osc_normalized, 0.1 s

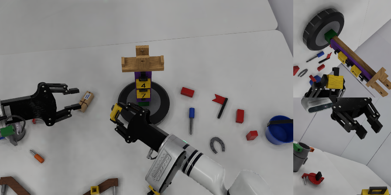R 380 3 173, 70 70 -14, 64 -53 56, 35. L 387 99 260, 27 -92 -30, 72 -2 70, 29. Camera 93 -28 799, 46 -5 -89, -11 -99 0

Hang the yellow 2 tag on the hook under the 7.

[0.001, 0.016, -0.006, 0.016, 0.040, 0.003, 0.25, 0.003, 0.000, 0.002, -0.001, -0.004, 0.003, 0.11]
